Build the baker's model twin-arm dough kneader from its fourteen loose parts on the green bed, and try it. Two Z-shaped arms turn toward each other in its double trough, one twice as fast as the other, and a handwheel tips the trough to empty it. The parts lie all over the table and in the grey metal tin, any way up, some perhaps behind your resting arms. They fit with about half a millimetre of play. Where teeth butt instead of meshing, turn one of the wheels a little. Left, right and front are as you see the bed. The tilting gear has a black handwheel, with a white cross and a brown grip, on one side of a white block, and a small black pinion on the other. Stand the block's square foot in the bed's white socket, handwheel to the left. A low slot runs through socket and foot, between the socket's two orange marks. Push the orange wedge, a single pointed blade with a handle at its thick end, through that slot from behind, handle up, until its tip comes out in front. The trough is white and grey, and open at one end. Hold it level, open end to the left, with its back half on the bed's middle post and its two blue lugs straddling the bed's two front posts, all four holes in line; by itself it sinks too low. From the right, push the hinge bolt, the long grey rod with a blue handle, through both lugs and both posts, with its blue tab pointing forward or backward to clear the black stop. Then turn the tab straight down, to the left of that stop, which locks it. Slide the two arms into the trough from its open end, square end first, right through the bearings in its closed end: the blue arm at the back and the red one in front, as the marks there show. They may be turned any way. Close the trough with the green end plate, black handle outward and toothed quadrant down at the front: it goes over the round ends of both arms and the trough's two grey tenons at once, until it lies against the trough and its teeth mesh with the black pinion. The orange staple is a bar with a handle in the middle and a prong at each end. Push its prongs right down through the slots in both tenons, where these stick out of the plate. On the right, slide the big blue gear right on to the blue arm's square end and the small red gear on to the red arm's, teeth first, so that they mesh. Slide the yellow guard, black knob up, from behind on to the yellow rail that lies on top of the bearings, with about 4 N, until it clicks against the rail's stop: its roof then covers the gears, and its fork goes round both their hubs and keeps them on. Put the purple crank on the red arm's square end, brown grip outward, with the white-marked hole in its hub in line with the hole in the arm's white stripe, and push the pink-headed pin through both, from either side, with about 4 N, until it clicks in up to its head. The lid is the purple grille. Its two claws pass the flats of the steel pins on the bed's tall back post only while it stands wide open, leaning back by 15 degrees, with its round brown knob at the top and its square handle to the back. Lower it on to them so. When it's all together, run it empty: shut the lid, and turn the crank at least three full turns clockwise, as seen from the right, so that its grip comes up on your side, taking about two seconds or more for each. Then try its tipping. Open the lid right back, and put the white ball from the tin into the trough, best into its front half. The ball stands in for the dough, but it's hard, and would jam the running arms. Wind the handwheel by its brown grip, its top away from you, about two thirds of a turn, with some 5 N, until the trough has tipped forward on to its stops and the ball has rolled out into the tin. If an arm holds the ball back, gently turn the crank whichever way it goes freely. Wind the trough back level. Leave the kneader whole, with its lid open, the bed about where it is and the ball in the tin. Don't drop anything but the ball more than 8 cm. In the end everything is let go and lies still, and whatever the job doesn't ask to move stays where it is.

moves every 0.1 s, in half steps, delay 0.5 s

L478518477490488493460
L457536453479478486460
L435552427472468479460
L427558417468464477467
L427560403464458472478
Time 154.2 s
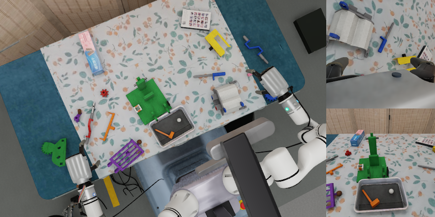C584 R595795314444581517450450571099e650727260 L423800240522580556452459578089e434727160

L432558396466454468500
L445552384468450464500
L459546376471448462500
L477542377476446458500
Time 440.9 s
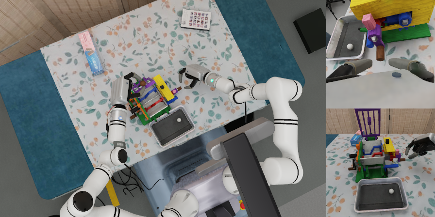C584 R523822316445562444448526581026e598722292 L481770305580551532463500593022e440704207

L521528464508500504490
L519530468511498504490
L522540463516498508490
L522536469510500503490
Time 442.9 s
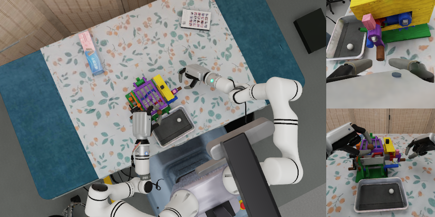C584 R523822316445562444448526581026e598722292 L496799282568553550467461586022e443754203

L500506497
L502502499
hold
hold
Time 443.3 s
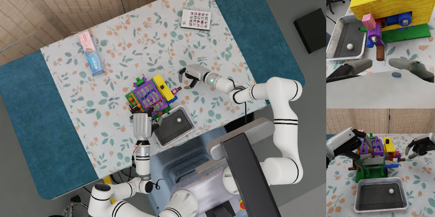C584 R523822316445562444448526581026e598722292 L496802281568553551468458585022e445757203

hold
L500500500501498502523
L500500500501498502523
L500500500500500500514
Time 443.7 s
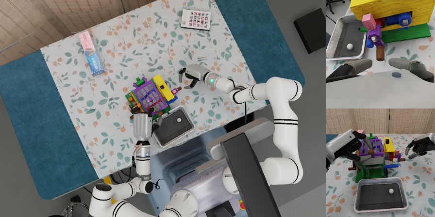C584 R523822316445562444448526581026e598722292 L496803281568553552468458585022e445758202

hold
hold
hold
hold
hold
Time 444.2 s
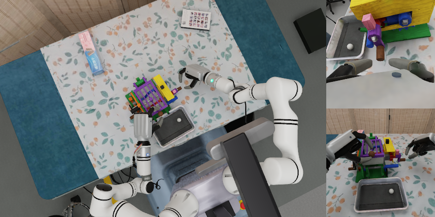C584 R523822316445562444448526581026e598722292 L496803281567552552467458585034e445758202

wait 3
R494508492
R488514487
R487516482
R492510489
R494508492
R493510490
R492512489
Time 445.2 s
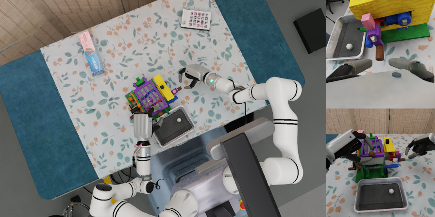C584 R522823315444562444448526581026e597723292 L496803281567553552468458585034e445758202

R490512490
R490510490
R492506493
R496504495
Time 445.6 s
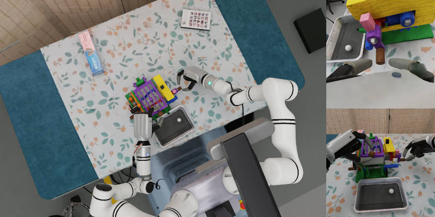C584 R520825313444562444448526581026e595725292 L496803281567553552468458585034e445758202

hold
R500502497502500499471
R502502499502500499471
R499502496499500498490
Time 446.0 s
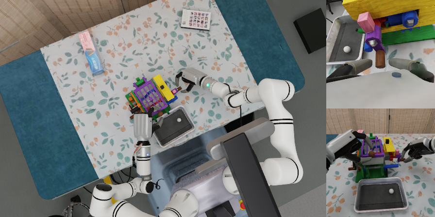C584 R519826312444562444448526581026e594726292 L496803281567553552468458585034e445758202

R499502498499500498490
R499500498500500500490
hold
hold
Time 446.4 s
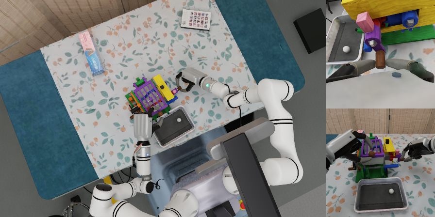C584 R519826312445562445448526581014e593726292 L496803281567553552468458585034e445758202

hold
hold
R506500491
R511500482
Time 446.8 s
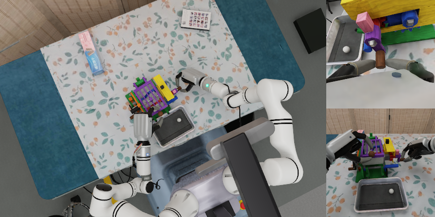C584 R519827312445562445448526581014e593726292 L496803281567553552468458585034e445758202

R515496476
R515492476
R513486480
R511482482
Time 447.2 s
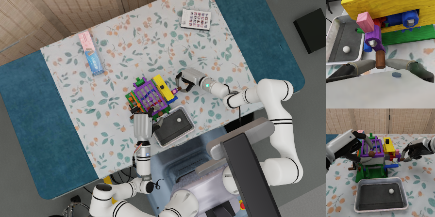C584 R520827311444562445448526582014e593725292 L496803281567553552468458585034e445758202

R509478486
R506476488
R502474493
R502472496
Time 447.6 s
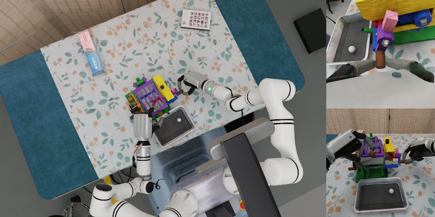C584 R522825307444562445448526582014e594724292 L496803281567553552468458585034e445758202

R498472501
R495472504
R492472509
R490472513
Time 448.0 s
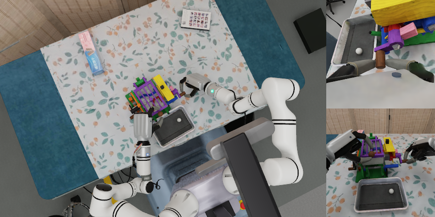C584 R523821305444562445449526582014e595720292 L496803281567553552468458585034e445758202

R488476517
R484478519
R481482524
R479484528
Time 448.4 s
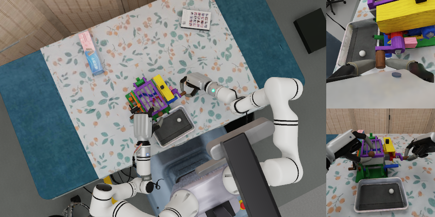C584 R523816306445563445448527581014e595715291 L496803281567553552468458585034e445758202

R478488531
R478492531
R482502526
R486510521
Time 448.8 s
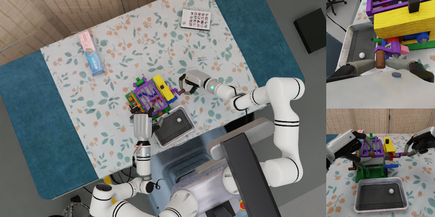C584 R521813308446562444448528581014e595712291 L496803281567553552468458585034e445758202

R489516516
R491520514
R494524509
R496528508
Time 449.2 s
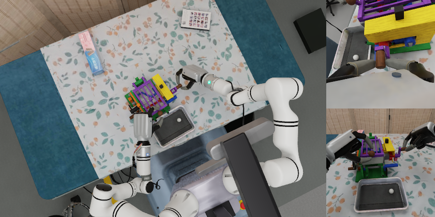C584 R517812314444562445448526582014e593713291 L496803281567553552468458585034e445758202

R500530503
R500530500
R504530495
R505528494
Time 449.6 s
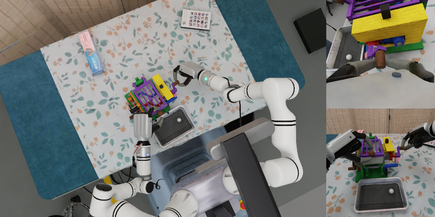C584 R515815317444563445448525582014e592716291 L496803281567553552468458585034e445758202

R509526488
R509524486
R511522482
R514520479
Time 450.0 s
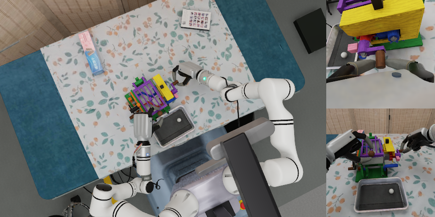C584 R515820318444562445448526582014e592721292 L496803281567553552468458585034e445758202

R514514479
R514508479
R514502479
R516500478
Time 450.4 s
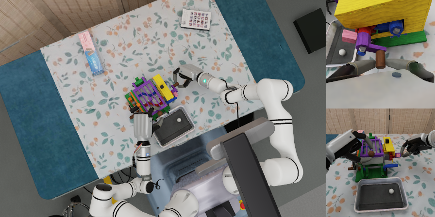C584 R517825315445562445448526581014e592725292 L496803281567553552468458585034e445758202

R516494478
R516490478
R513486480
R512484483
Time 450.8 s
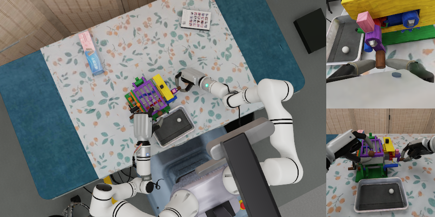C584 R519827311445562445448526581014e594726292 L496803281567553552468458585034e445758202

R510480487
R509476488
R507474492
R504474495
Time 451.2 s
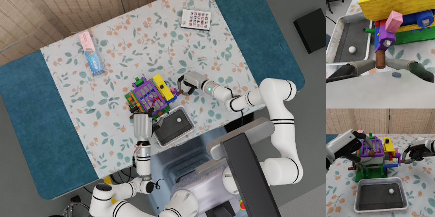C584 R522825307444562445448526582014e595724292 L496803281567553552468458585034e445758202

R500474500
R498474504
R498484501
R500494500
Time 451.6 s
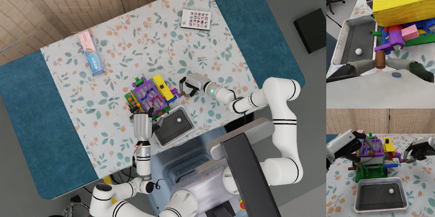C584 R523820305444562445448526582014e596719292 L496803281567553552468458585034e445758202

hold
hold
R497492502
R494482509
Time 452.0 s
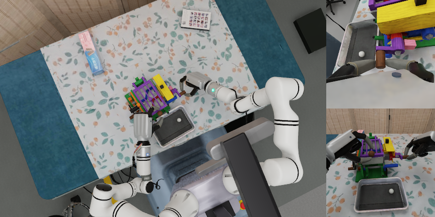C584 R523816306445563445448526582014e596716291 L496803281567553552468458585034e445758202

R489480516
R487482520
R485484524
R482486529
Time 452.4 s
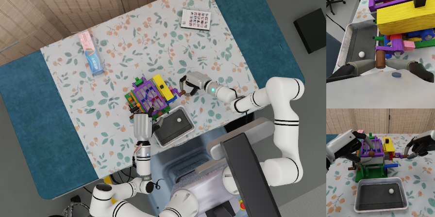C584 R523815306445562445448526581014e596714291 L496803281567553552468458585035e445758202

R482492529
R482496529
R485506524
R486510521
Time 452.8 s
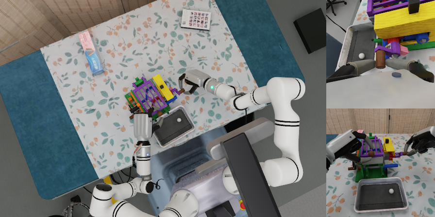C584 R521813308445562444448527581014e596712291 L496803281567553552468458585035e445758202

R488516517
R489520516
R491524512
R493526508
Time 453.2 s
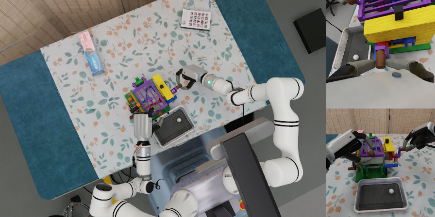C584 R518812314445562445448526581014e594713291 L496803281567553552468458585035e445758202

R498528504
R500528500
R502528496
R504528495
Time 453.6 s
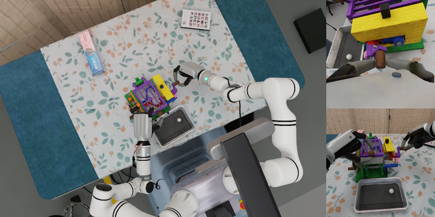C584 R515815317445563445448526582014e593717292 L496803281567553552468458585035e445758202

R507526490
R508524487
R511520484
R513518480
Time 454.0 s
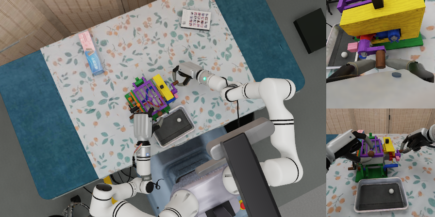C584 R515821317445562445448526581014e592722292 L496803281567553552468458585035e445758202

R514512479
R514508479
R514502479
R514498479
